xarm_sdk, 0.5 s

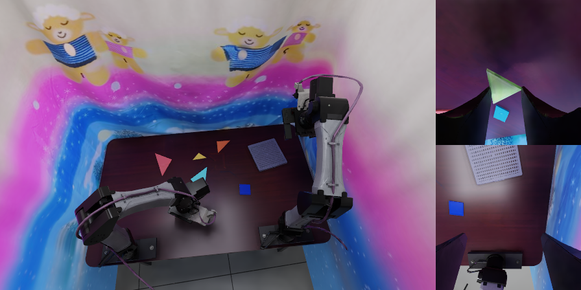R 274 -356 316, 46 0 -89, 0 -100 0, 87. L 133 114 52, 0 5 -100, -88 48 2, 34. Camera -162 -41 1000, 53 -3 -85, -10 -100 -2
right.set_servo_cartesian([273.7, -356.2, 315.7, -179.8, -27.1, -0.1])
right.set_gripper_position(850)
left.set_servo_cartesian([133.4, 114.1, 52.4, 178.8, 2.7, -118.6])
left.set_gripper_position(332)

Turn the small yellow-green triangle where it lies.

right.set_servo_cartesian([273.7, -356.2, 315.8, -179.8, -27.1, -0.1])
left.set_servo_cartesian([130.2, 106.9, 61.1, 180.6, 1.6, -50.3])
left.set_gripper_position(287)
